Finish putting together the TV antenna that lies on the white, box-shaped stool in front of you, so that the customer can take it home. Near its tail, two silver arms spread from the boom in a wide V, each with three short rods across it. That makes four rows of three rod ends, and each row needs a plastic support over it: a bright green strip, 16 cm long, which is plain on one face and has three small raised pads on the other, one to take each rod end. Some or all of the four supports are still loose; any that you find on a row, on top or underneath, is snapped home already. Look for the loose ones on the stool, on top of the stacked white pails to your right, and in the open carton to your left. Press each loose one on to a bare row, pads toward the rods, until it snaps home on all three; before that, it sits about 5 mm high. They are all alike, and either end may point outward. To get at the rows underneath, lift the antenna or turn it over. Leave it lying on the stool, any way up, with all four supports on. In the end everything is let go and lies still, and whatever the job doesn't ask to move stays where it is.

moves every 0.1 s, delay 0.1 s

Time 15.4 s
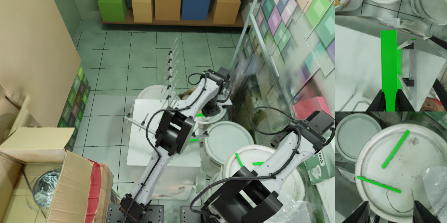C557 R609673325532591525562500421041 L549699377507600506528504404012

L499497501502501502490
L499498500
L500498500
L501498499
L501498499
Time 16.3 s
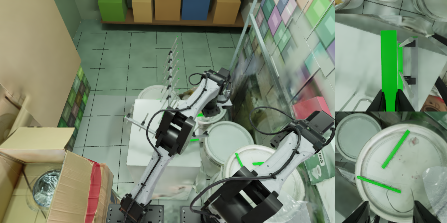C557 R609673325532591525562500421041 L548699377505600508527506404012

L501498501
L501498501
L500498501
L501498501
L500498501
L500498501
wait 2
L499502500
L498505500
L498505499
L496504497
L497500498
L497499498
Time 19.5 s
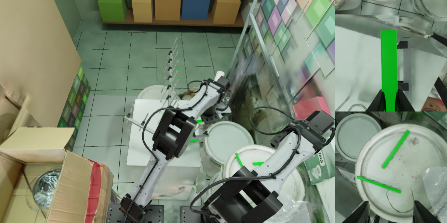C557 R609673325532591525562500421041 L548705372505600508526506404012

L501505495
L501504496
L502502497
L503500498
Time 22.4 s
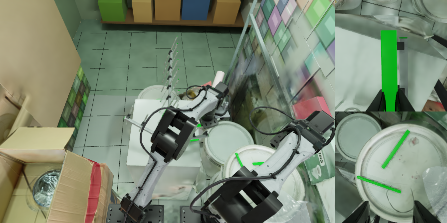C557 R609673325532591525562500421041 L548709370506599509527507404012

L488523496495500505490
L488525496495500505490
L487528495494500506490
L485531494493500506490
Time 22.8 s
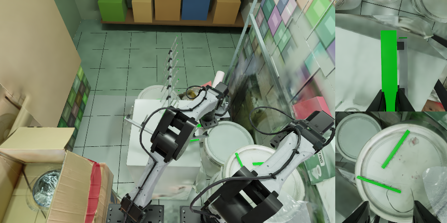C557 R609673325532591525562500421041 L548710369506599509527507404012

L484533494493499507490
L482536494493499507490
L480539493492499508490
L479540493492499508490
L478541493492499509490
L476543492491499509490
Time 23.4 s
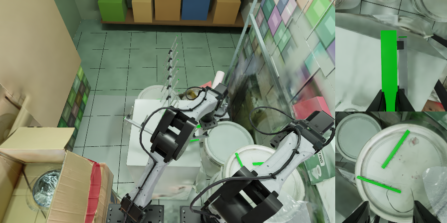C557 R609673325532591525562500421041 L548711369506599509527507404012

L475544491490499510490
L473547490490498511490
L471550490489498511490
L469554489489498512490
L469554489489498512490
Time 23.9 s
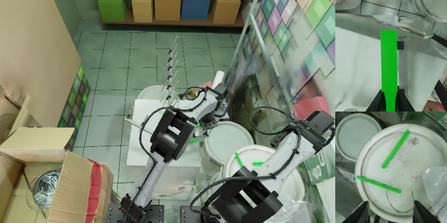C557 R609673325532591525562500421041 L548711369506599509527507404012

L467556488488498513490
L465559487487498513490
L463563485486498514490
L464561486487498514490
L464561487487498514490
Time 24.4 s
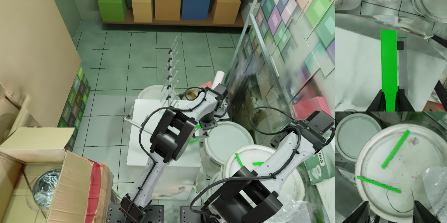C557 R609673325532591525562500421041 L548711369506599510527508404012

L464561487487498514490
L464561487487498514490
L464561487487498514490
L464561487487498514490
L464561487487498514490
L464561487487498514490
L464561487487498514490
L464561487487498514490
L464561487487498514490
L464561487487498514490
L464561487487498514490
L500500500500500500490
hold
L498504499
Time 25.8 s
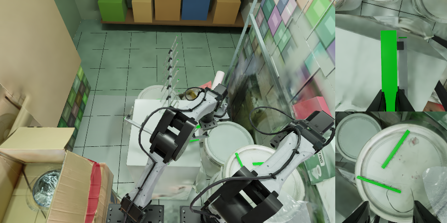C557 R609673325532591525562500421041 L548711369507599510527508404012

L496505500
L496505500
L496505501499499501521
L496505500499499501521
L496505500499499501516
L497504501
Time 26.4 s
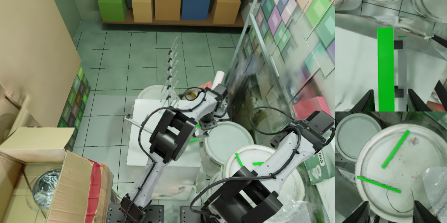C557 R609673325532591525562500421041 L547711368506599510527508404031

L498503501
L499503500
R509509505500503499500 L501490501
R518517509500505497500 L502476501
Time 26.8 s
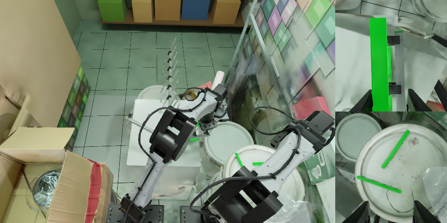C557 R610673326533591526562500421041 L547711368506599509527507404031

R526533513498510496500 L500456509505493499519
R529549512496513498500 L499443517511488497519
R531561513496517497500 L488438526518476496509
R533567513497520495500 L478434535524468495500
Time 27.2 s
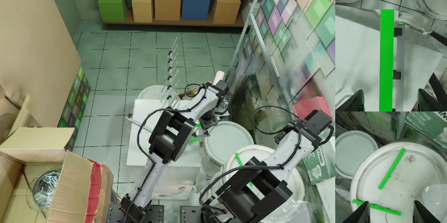C557 R620680332543587526555498416041 L545703368503599511534510406049

R529574511498523493500 L469440539526461494500
R525578507498526492500 L459452538525457495500
R516580500500527491500 L454468534522455495500
R511578494501528489500 L453476531522455495500
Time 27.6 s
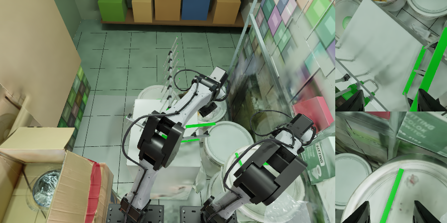C557 R632701340558579520537497407040 L538685380500593538565529429049

R503571487501526491500 L455481527521458494500
R498565484501524492500 L458483524520461494500
R495554484501519493500 L463485519517467494500
R493547485500515495500 L468488515515472495500
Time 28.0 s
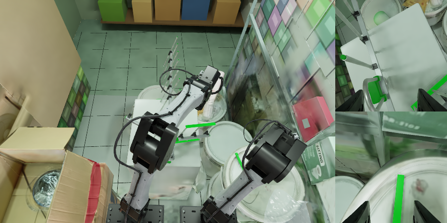C557 R636722340570570511515500401040 L527682388487584553588535467049

R492537486498510498500 L475490511512479496500
R492530489498507499500 L480490509510484497500
R493520492498505500500 L485490506507489498500
R493515493497503501500 L489489504505493499500
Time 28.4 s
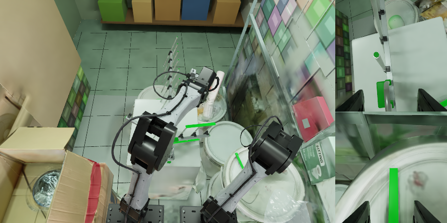C557 R636731337574567505506502400040 L521682391479579558593534488049

R493511494497502501500 L491489503504495500500
R493511495497502501500 L492490503504497500500
R494511495497502501500 L493490503503497500500
R493511495497502501500 L493490503503498500500
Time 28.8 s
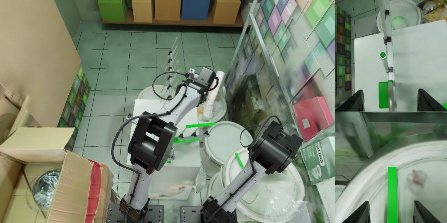C557 R636732337574567505505502400040 L520682391477578558594534492049

R494509496 L494491503503498500500
R496506497 L496493502
R499503498 L499497501
hold
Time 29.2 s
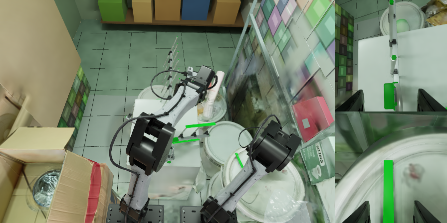C557 R634734336573568502503499400040 L518679391476576560594534494049

hold
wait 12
L500508506
L500515512
L497524518499499502500
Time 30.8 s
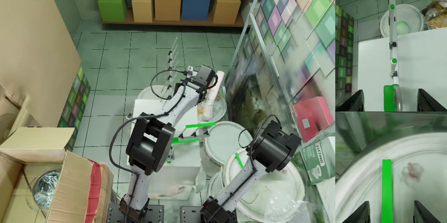C557 R634735336573568502503499400040 L519678393477575562594533495049

L495535521497500503500
L494538522497500503500
L494532520497501503500
L495525515497502502500
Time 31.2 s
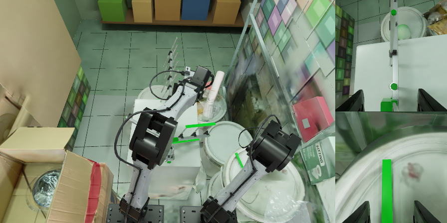C557 R634735336573568502503499400040 L517686399475574562594533498049

L497522512497503502500
L500516508497503501500
L502514503496503501500
L503513502496503501500
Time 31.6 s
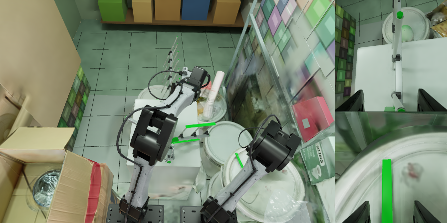C557 R634735336573568502503499400040 L515689402474574562594534499049

L503512502497502501500
L503512502497502501460
L503512502497502501460
L503509502497502500472
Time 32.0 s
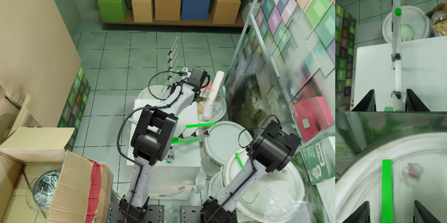C557 R634735336573568502503499400040 L515691402474575561594535498020

L502502502499501500490
L501500502500501500494
L501500501500501500494
L501500501500501500494
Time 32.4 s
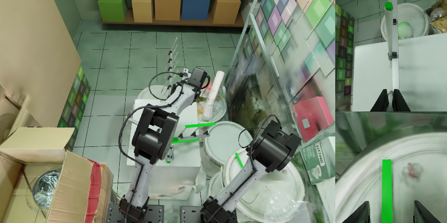C557 R634735336573568502503499400040 L515692402474575561594535496007

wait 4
L500489501
L500477501
L499462499497502498494
L498448499496504495494
L496443500493510488494
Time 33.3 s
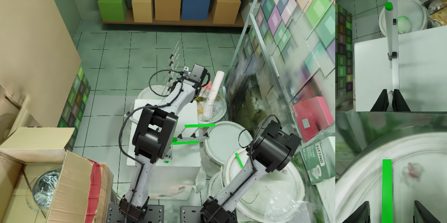C557 R634735336573568502503499400040 L515689401476580555593535490007

L495442501490514483494
L494452499489519478494
L497463496490522475494
L501475493491524471494
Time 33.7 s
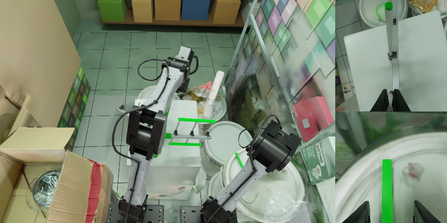C557 R634735336573568502503499400040 L510678400496591542595516475007

L505480488491525469494
L508486488495525465494
L510489488499524462494
L512504485500521465494
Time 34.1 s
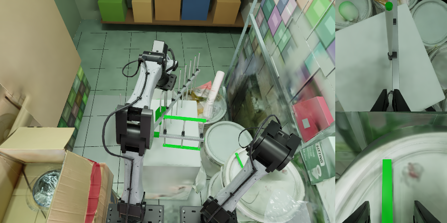C557 R634735336573568502503499400040 L505678399529591530589486457007

L513514480501518468494
L517514481501513477494
L518507482501508483494
L516500485500505489494
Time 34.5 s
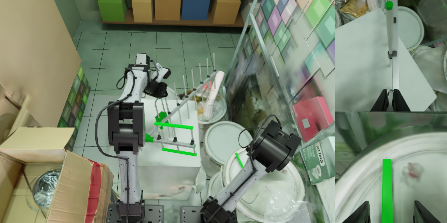C557 R634735336573568502503499400040 L504689397554581525576467444007

L514496488500502492494
L511492489499501494494
L509490489499500495494
L509489489498500496494
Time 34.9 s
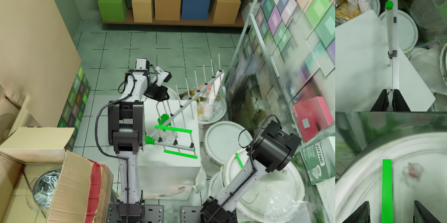C557 R634735336573568502503499400040 L506692396558577524572464441007

L508488489498500496494
L508488490498500497494
L508488490498500497494
L507488491499500497494
L505488493499499497494
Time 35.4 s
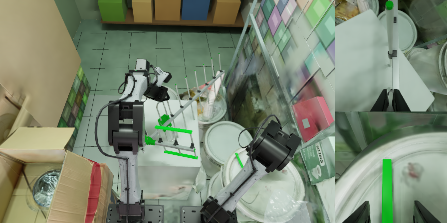C557 R634735336573568502503499400040 L506692395559577524572463441007

L505488496
L505488500
L505488502503500498494
L504489502503501498494
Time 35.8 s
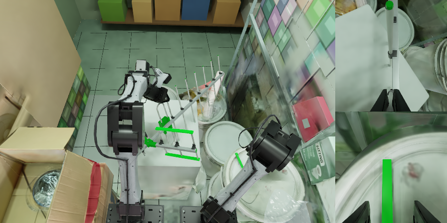C557 R634735336573568502503499400040 L506692393559577522573460444007

L504492502503501499494
L503496502
L502498502
L501499501
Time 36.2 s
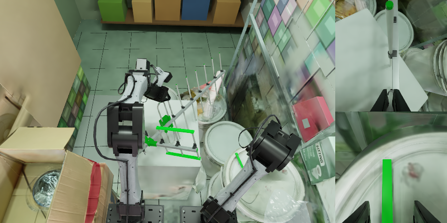C557 R634735336573568502503499400040 L507690394560577523572461443007

hold
L500502501
L500506500
L500507499
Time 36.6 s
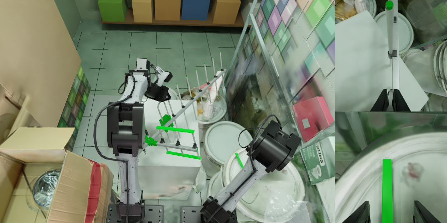C557 R634735336573568502503499400040 L507690394560576524572462442007

L499509498
L499510498
L499509499
L499510499
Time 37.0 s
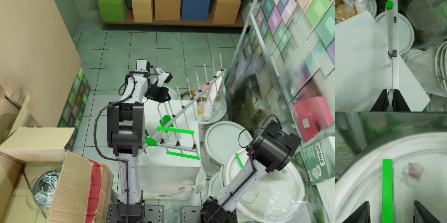C557 R634735336573568502503499400040 L507691394560576525572462442007

L499512499
L499511499
L499513498
L499515498
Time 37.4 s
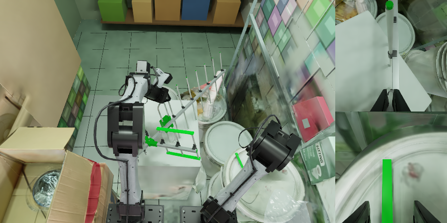C557 R634735336573568502503499400040 L507692394560576525572462442007

L499514498
L499514498
L498517498
L498517498497500501494
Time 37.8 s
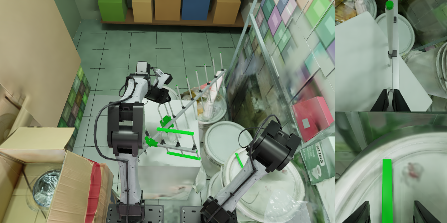C557 R634735336573568502503499400040 L508693394561575526571462441007

L500500500500500500494
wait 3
R499502501
R499505501
R498508501
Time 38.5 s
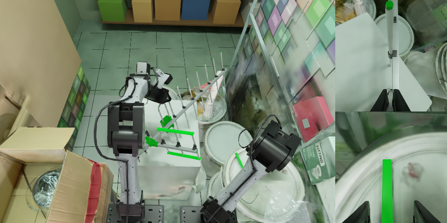C557 R634735336573568502503499400040 L508693394562574526571462441007

R497510502
R497508502
R497507503
R498506504
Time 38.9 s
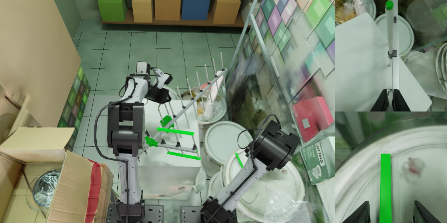C557 R633738336573568502503499400040 L508693394562574526571462441007

R498507504
R498508504
R499506504
R500505504
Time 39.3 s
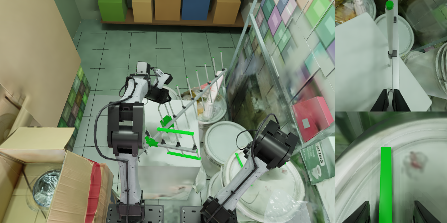C557 R632741336573569502504498400040 L508693394562574526571462441007

R501505504
R501504504
R502504504
R502503505
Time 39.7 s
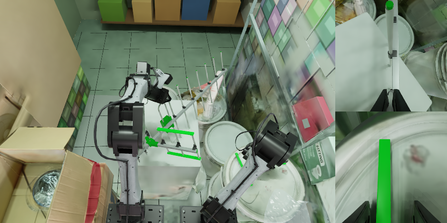C557 R632744335572569501504498400040 L508693394562574526571462441007

R503503505
R503503506
R504502507
R500500500500500500500
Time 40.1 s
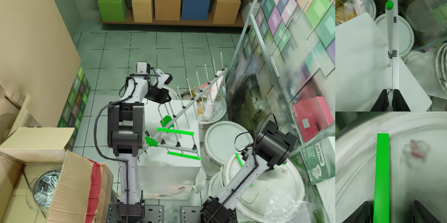C557 R632746335572569501504498400040 L508693394562574526571462441007

R500500500
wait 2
R500499500
R500498500
R500498500500500500460
R500498500500500500460
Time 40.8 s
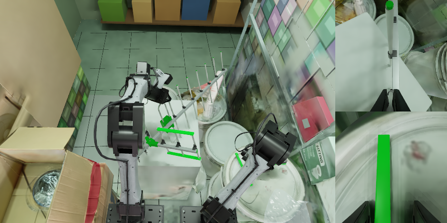C557 R632746335573569501504498400028 L508693394562574526571462441007

R500498500500500500485
R500498500500500500488
R500498500500500500488
R500498500500500500488
R500498501
R500498500
R500498500
R500498500
R500498501
